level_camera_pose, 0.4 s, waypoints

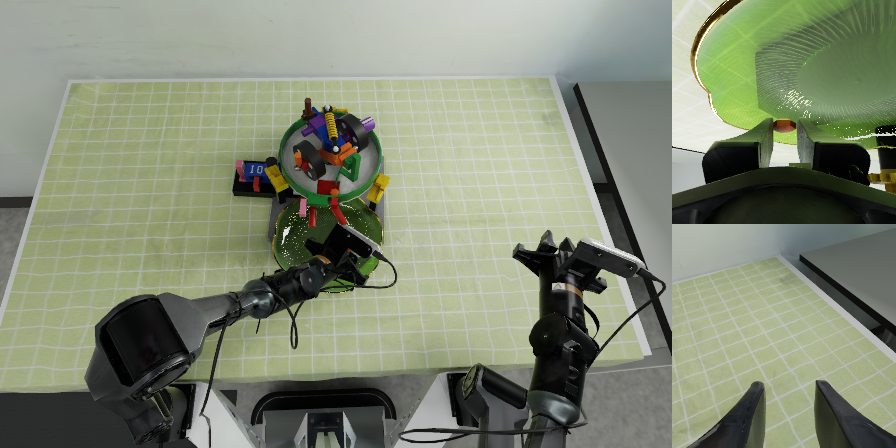R 406 638 257, 37 43 83, 91 2 -41, 26. L 57 799 292, 47 71 52, -79 7 61, 18. Camera 868, 3 91 41, 100 -3 0
R601659314537543583591502459026 L514700323547571552421507561018

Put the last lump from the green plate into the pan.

R601659314537543583591502459027 L533682320565569531435529571000
